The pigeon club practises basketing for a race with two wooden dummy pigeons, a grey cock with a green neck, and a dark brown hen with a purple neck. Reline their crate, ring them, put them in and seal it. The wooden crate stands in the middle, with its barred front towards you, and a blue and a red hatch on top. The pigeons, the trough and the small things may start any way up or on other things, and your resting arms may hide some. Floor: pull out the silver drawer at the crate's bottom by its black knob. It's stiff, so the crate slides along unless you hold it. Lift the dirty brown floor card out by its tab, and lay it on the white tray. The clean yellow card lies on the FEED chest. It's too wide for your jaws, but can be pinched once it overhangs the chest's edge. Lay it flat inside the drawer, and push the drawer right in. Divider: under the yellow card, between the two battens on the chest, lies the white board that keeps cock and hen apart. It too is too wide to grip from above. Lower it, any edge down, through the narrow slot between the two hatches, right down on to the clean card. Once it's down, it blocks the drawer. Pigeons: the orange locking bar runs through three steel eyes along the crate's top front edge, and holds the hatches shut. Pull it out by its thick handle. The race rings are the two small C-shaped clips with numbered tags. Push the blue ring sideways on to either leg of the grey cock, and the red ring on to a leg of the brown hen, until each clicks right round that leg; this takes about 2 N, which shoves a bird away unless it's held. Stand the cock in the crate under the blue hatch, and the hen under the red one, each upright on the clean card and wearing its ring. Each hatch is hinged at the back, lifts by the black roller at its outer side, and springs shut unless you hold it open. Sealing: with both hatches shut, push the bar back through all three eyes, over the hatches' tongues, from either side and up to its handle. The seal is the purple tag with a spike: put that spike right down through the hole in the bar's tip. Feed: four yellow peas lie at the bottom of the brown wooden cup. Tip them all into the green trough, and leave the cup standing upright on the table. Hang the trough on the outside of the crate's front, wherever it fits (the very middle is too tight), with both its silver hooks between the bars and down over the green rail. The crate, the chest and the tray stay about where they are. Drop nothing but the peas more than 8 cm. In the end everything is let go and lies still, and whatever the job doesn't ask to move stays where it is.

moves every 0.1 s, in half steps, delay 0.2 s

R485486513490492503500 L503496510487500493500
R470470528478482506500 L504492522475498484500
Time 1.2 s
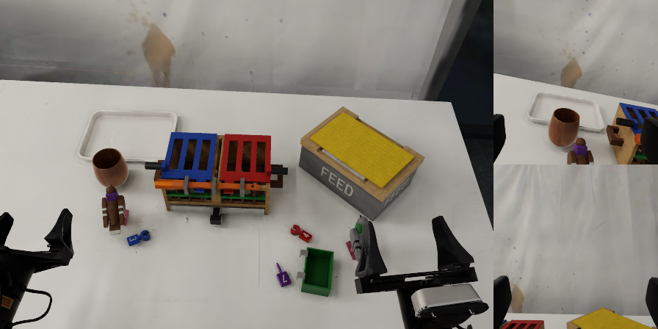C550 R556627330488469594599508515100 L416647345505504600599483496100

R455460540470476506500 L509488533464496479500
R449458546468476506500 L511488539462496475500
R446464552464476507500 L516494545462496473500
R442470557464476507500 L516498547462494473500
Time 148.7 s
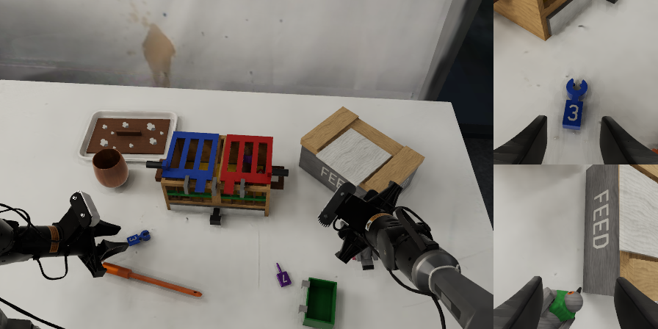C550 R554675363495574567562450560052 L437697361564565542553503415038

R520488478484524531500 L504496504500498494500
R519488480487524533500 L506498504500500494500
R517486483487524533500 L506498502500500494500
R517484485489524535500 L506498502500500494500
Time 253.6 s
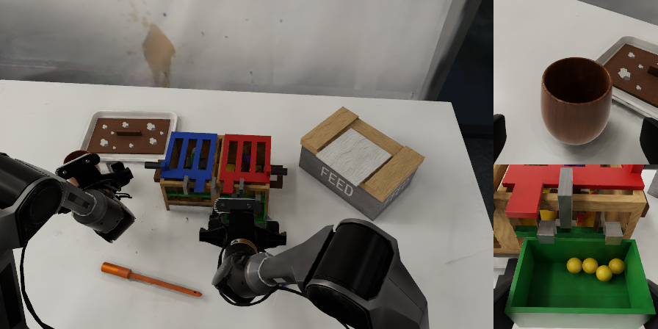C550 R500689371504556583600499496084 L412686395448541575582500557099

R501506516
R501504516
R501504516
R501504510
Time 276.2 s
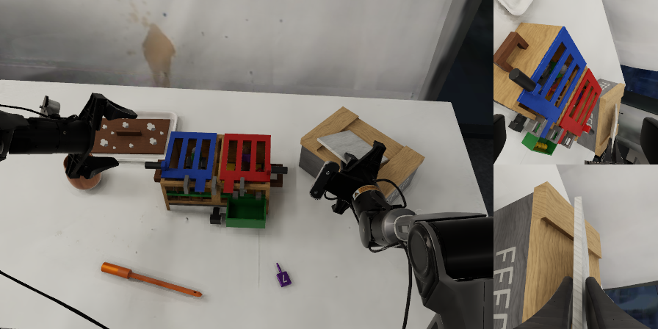C550 R554668396497533594538413531006 L443648389561560552543420541099

R498498500498500502494
R496498500498500502495
R496480500
R496462500
R484444501497498510495
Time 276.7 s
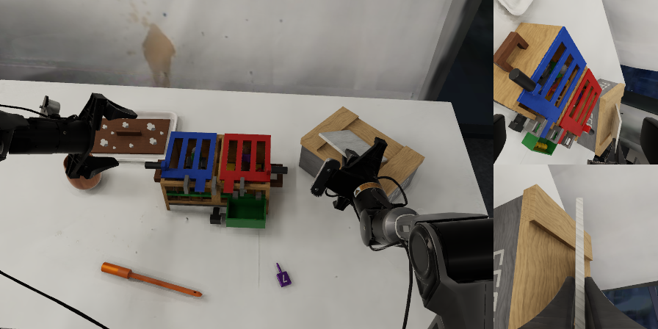C550 R554668396497533594537413531006 L443648389561560552543420541099

R472426504499496518495
R454420506498494528495
R438424505497492534494
R428432504491492539494
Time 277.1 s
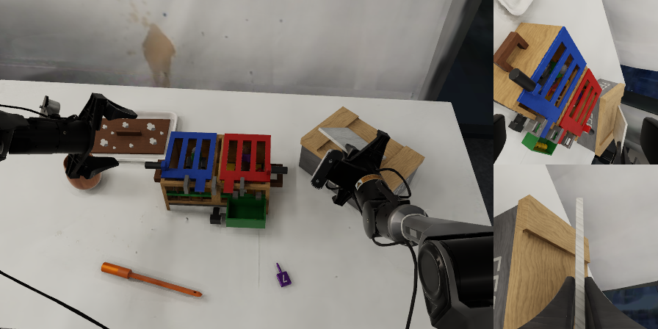C550 R552661396494536593545418535006 L443648389561560552543420541099

R426438502487494539494
R424442502485496537495
R422444502483498535494
R418444500479502534495
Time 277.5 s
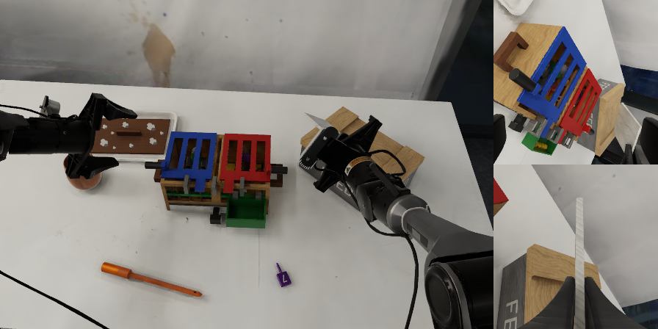C550 R540653396483541590560432542006 L443648389561560552543420541099

R416444499477506534494
R434454497482506525494
R434456499484510525494
R428458500482514523494
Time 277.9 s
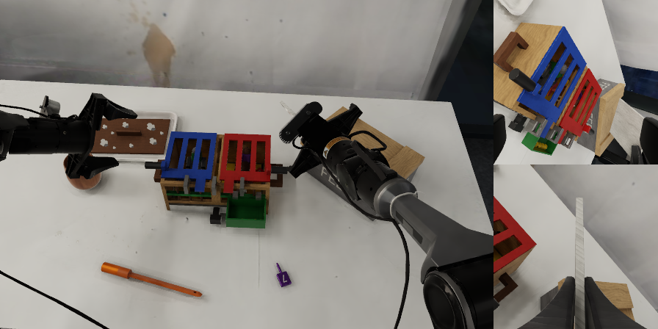C550 R527647396477549584572451549006 L443648389561560552543420541099

R440464501485514519494
R434462499485518519494
R428462500486522521494
R444466502487522519494
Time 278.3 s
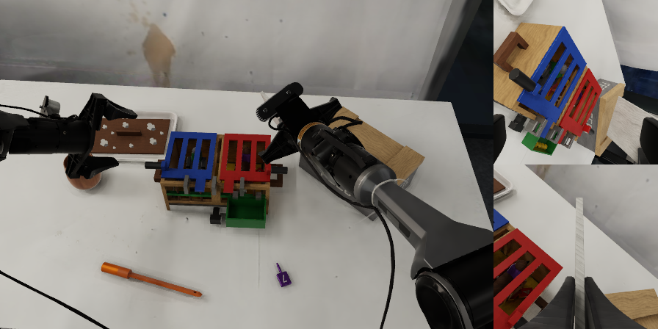C550 R517643396477555581580464547006 L443648389561560552543420541099

R438464499489524519494
R432462499492530521494
R452468500495524516494
R450470498497528516494
